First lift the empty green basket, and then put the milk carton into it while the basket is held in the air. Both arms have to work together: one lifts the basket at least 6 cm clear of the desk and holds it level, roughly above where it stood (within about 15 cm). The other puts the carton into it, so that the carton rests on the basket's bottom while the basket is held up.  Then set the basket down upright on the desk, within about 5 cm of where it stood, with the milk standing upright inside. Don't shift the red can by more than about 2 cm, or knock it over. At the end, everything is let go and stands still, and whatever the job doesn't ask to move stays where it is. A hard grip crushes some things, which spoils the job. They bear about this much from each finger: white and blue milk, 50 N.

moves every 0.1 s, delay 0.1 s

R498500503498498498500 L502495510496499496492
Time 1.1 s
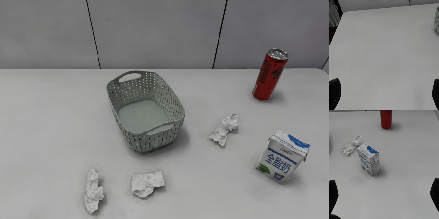C544 R577547270496551586600503504100 L420550272492557581600509503100

R496500507495496496500 L504490521491498491492
R493500514491492493494 L510486543487496487484
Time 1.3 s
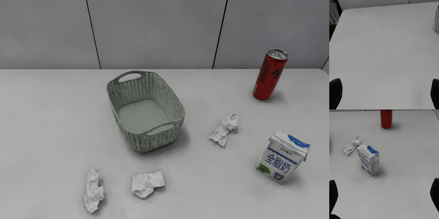C544 R577547271495553585600501505100 L421550274493563578600506504093

R490498519489489491494 L515483561486495485488
R488497525488487491493 L520488573486494487485
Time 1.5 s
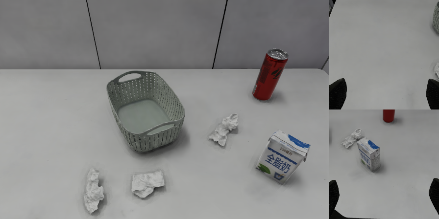C544 R576548273494560580599497510095 L422548283496571571600500506082

R487498529488485491500 L526493576487493488490
R487500534487484491493 L530500575489493491488
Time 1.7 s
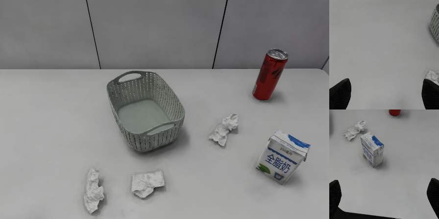C544 R573549278490569572597492521089 L428547298500579561599492511071

R487502536488484491495 L531504574490493493492
R487504539488483492493 L535508571490493494489
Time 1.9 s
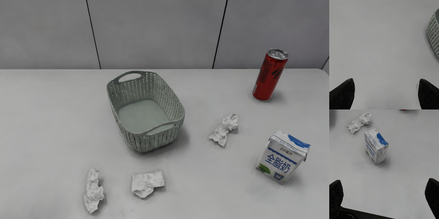C544 R572550282488574567595489528086 L431548307500582557599490514065

R487506541488482494495 L538511570491493495492
R487509543488482495493 L541517566491493496491
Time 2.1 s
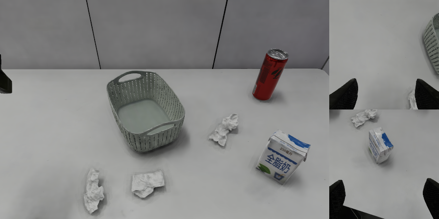C544 R570551288485580559591489539082 L437551318500587550598489519058

R487512545488482496495 L543519563491494497494
R487516546488483496500 L546524559491494498500
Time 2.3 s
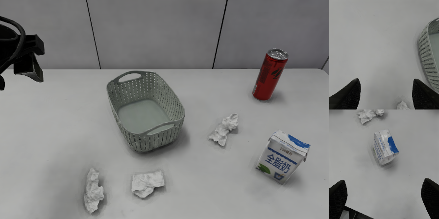C544 R567554297481586548585490551077 L447556332500590544596488524053

R488519547488482497500 L547528554490494499500
R489520543489483498500 L547533546490493500500
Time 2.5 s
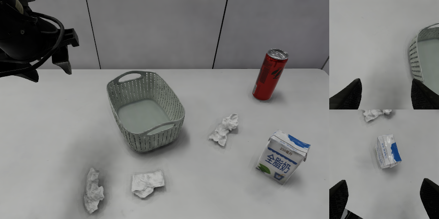C544 R565558304479590538580494560077 L455561342499592539596489527053

R489520540490484500500 L547535540490493501500
R492517531493488501500 L539530529492494502500
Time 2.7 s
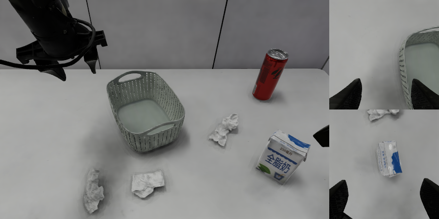C544 R564561309476592532575496566077 L461566347498594535595491530053

R494514524494491501500 L531524520494495502500
R497508513497495501500 L516513509497497501500
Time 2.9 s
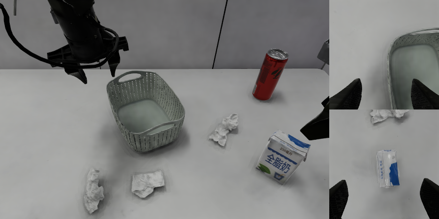C544 R562564313474593527571499570077 L467571351496595531594493533053

R499504506498498500500 L506504503
R500501502
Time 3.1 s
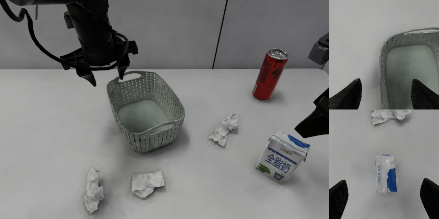C544 R562565315474593526570500572077 L468573352496595530594494534053

L501498500
hold
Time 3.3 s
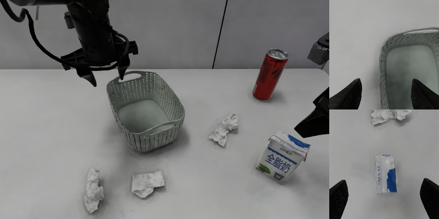C544 R562565315474593526570500572077 L468572352496595530594493534053

hold
hold
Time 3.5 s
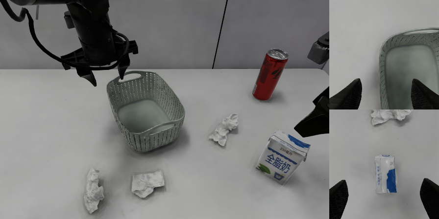C544 R562565315474593525570500572077 L468572352496595530594493535053

hold
hold
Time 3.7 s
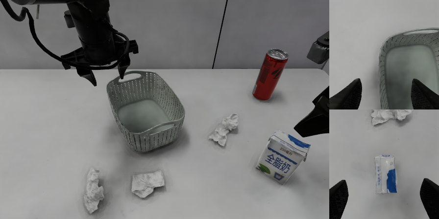C544 R562565315474593525570500572077 L468572352495595530594494535053

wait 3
R499513502500499501500 L497513503498500500500
R499527503500498501500 L494526505
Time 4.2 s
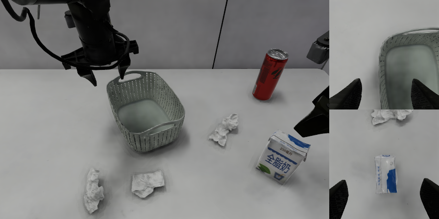C544 R562565315474593525570501572077 L468573352495596529594494535053

R499547504501497501500 L491544509497500499494
R499559505501497500500 L490557512497499498494
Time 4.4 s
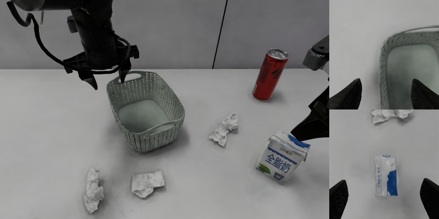C544 R562572315472593523568502573077 L467578353494596528594495535050

R500555504 L493555511
R500546504 L497547509
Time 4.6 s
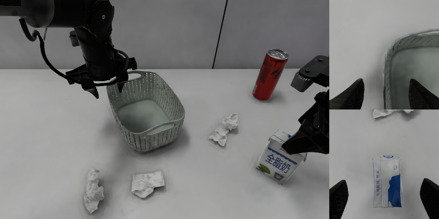C544 R561584316472593522567503574077 L465590355494597525593496536048

R501532503 L499533507
R501524502 L501523506
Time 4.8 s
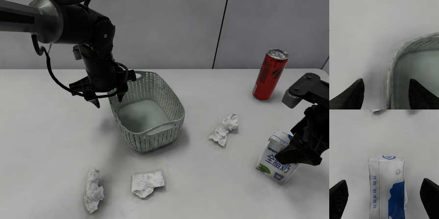C544 R561589316472593523567502574077 L465596355495597525593496535048

R501514501 L500513504
R501507500 L499507503
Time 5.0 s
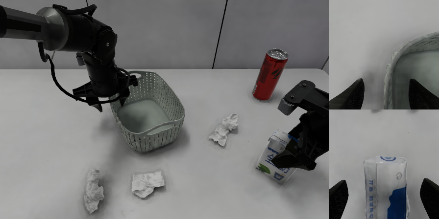C544 R561591316472593523567502574077 L466597356495597525594496535048

R501503500 L498503501
R501503499 L498502501
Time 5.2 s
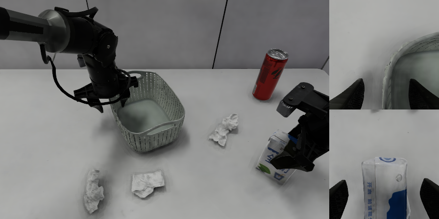C544 R561591316472593524567502574077 L466598356495597525594495535048

R501503499 L498502501501500499460
R501503499 L498502501501500499460
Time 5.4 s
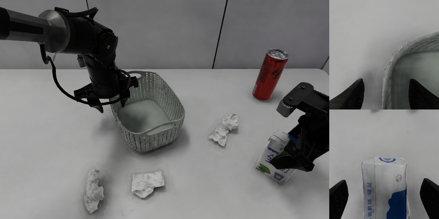C544 R561591316472593524567501574077 L466598356495597525594495535033

R501502499 L498501501501500499468
L499500500500500499488
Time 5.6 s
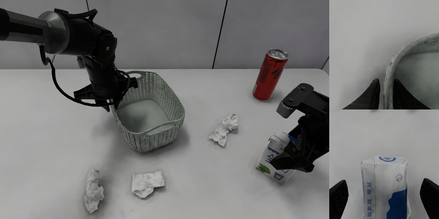C544 R562592316472593524567501574077 L466598356496596526594494535005

hold
hold
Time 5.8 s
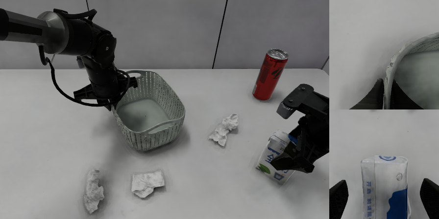C544 R562592316472593524567501574077 L466598356496596526593494535005

hold
L499488499
L499477499
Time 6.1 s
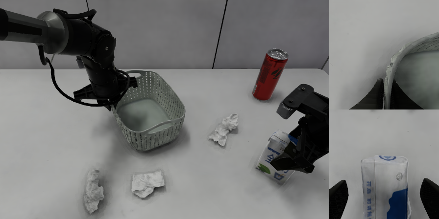C544 R562592316472593524567501574077 L466598356496596526593494535005

L500458500
L502440502
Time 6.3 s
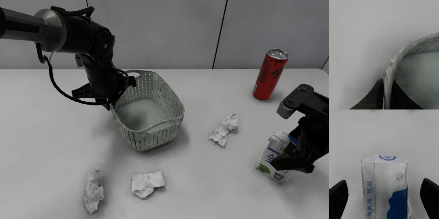C544 R562592316472593524567501574077 L465595356495597524593496535005

L503439503
L503446501
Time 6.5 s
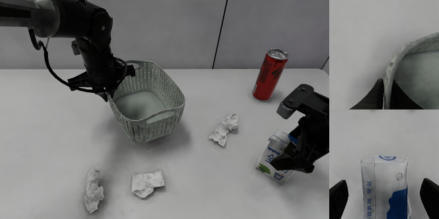C544 R562592316472593524567501574077 L465585356496597525593495535005

L503467500
L502482499
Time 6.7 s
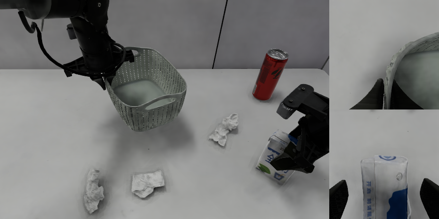C544 R562592316472593524567501574077 L465578357496597525593495536005

L502491500
L502493501
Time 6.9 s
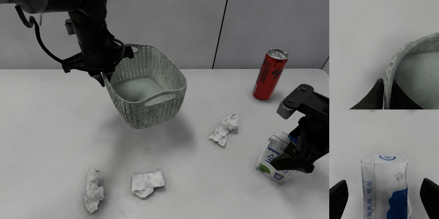C544 R562592316472593524567501574077 L465578356495597525593495536005

L503492501
L503492501
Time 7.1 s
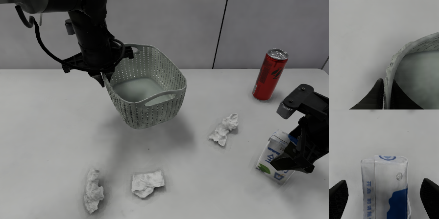C544 R562592316472593524567501574077 L465578356495597525593495535005

L502493501
L501495501
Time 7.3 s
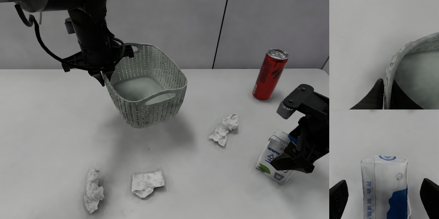C544 R562592316472593524567501574077 L465577356496597525593495535005

L501497501
hold
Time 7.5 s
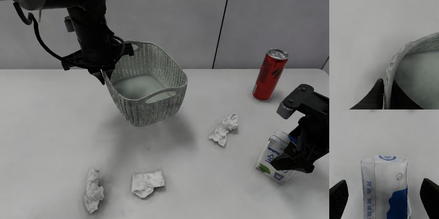C544 R562592316472593524567501574077 L465576357496597525593494535005

hold
hold
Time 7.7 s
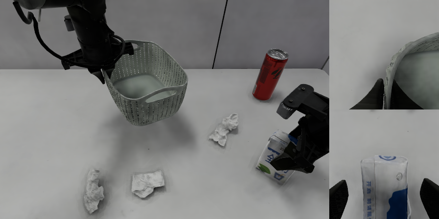C544 R562592316472593524567501574077 L465576357496597526593494535005

hold
R500500500500500500460
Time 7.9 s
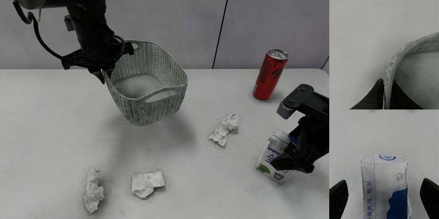C544 R562592316472593524567501574077 L465576357496597526593494535005

R500500500500500500460
R500500500500500500464
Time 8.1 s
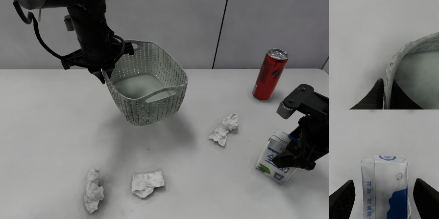C544 R562592316472593524567501574039 L465576357496597526593494535005

R500500500500500500484
R500500500500500500491
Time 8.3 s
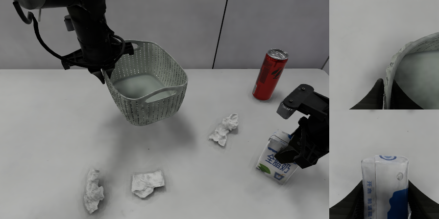C544 R562592316472593524567501574032 L465576357496597526593494535005

R500500500500500500494
R499500500500500500494
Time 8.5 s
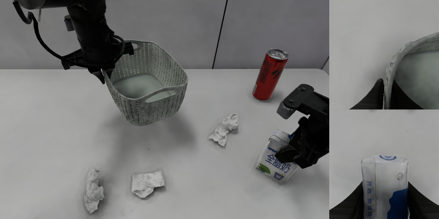C544 R562592316472593524567501574032 L465576357496597526593494535005

R499500500500500500495
R498483500501501501505
R497467501
R488447506503501503500
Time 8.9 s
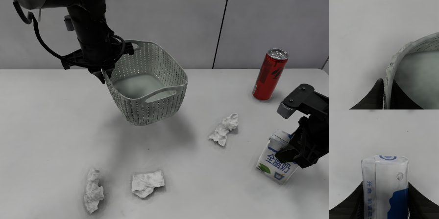C544 R561588316471593524568503573032 L465576357496597526593494535005

R480433512505501503500
R473428516506502504500
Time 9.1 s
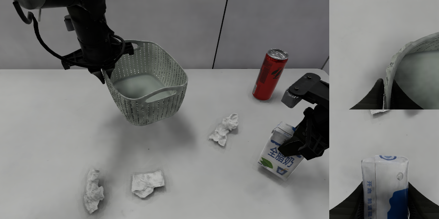C544 R559581317470592525568503573032 L465576357496597526593494535005

R469427516506502504500
R468427516506502504500
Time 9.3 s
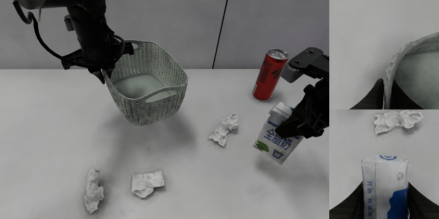C544 R554570320468591527569503572032 L465576357496597526593494535005

R468427516507502504500
R464430517507503504500
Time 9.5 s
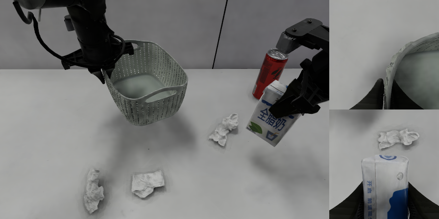C544 R549560323467590529570503572032 L465576357496597526593494535005

R460433519507503504500
R450447523505504503500
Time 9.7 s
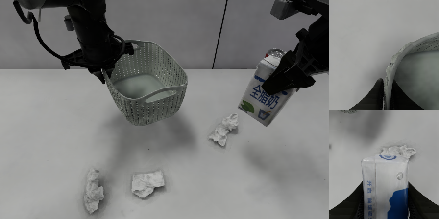C544 R542549326465588533571502571032 L465576357496597526593494535005

R443461526504504502500
R438476528504504502500
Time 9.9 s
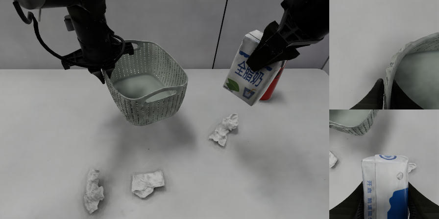C544 R533543330465587534572502570032 L465576357496597526593494535005

R435485529504503502500
R434488530504503502500
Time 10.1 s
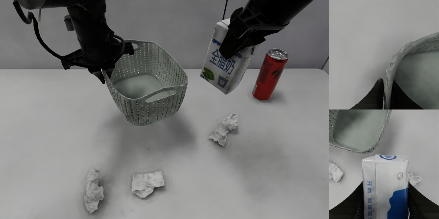C544 R519543336465587534573502569032 L465576357496597526593494535005

R434489530504503502500
R439500528503503500500
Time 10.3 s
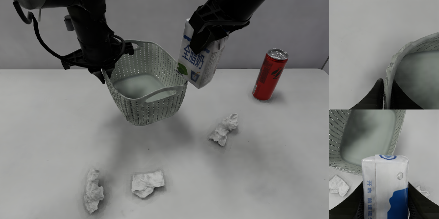C544 R508544341466587534573502568032 L465576357496597526593494535005

R444511527502504499500
R462531520499503497500
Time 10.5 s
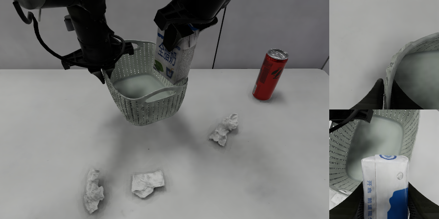C544 R499550345468589534574502567032 L465576357496597526593494535005

R477545513497503495500
R490547509497502495500
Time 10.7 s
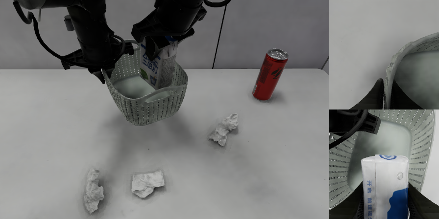C544 R496558346472591530575502566032 L465576357496597526593494535005

R493543509498501495500
R494529508500501497500
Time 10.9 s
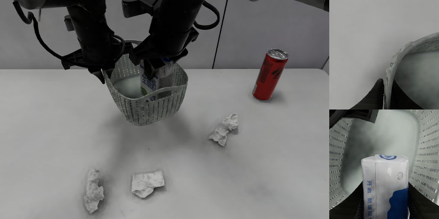C544 R496568346476594526576501565032 L465576357496597526593494535005

R494516507501501499500
R496506507 L501496500
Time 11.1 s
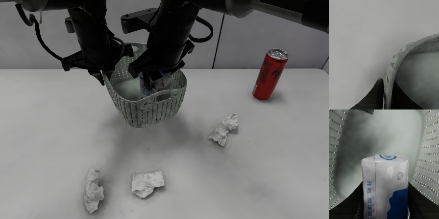C544 R495571346477594525576501565032 L464578357495597524593496536005

R498502506 L503494500
R499501506 L503494500
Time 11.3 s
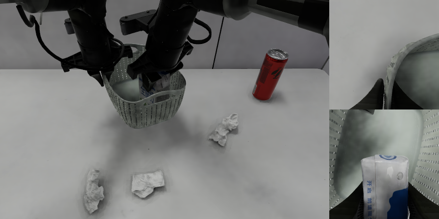C544 R495572346476594525576502565032 L464578357495597524593496536005

R499501506 L503494499
R499501506 L503494500
R499501506 L503495500
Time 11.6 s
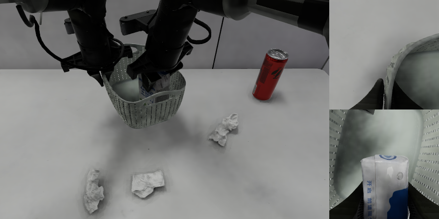C544 R494572346476594525576502565032 L464578357495597524593496536005

R499501505 L503496500
R499502504 L503497500
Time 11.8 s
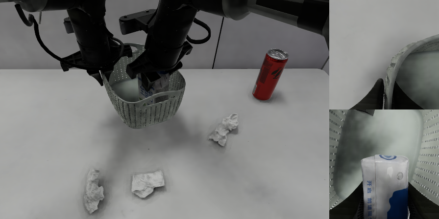C544 R494571347476594526576501565032 L464577357495597525593496536005

R500502503 L503498500
R501502503 L503498500
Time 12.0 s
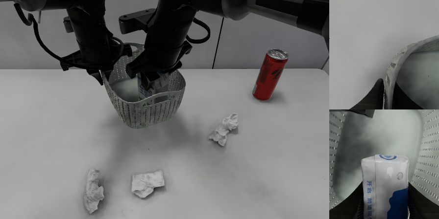C544 R494571347476593527576501565032 L464577357495597525593496536005

R501502502 L503499500
R501502501 L503499500
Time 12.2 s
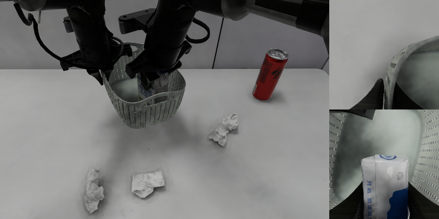C544 R494571347476593527576500565032 L464577357495597525593496536005

R501502501 L502499500
R501502501 L502499500
hold
R501502500500500499525
R500502500500500500525
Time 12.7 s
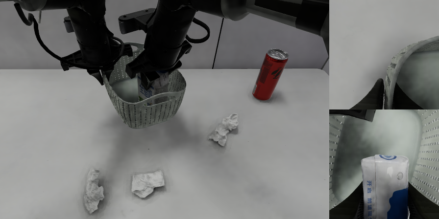C544 R494572348477593528576500565042 L465577357496597525593495535005

R500500499500500500514
R500494497 L494505502
